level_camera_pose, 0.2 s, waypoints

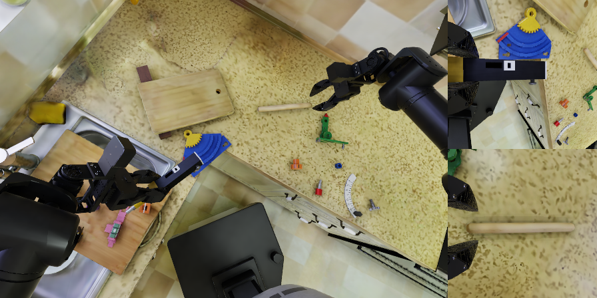R 441 737 337, -26 97 -3, -14 -1 99, 44. L -74 649 25, 63 77 9, 56 -38 -74, 32. Camera 799, 14 97 19, 99 -14 0
R610684334474597497486499599044 L482662256563577509556462426032

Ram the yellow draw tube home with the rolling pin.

R610681335474596497486499599044 L482662256563577509556462426000
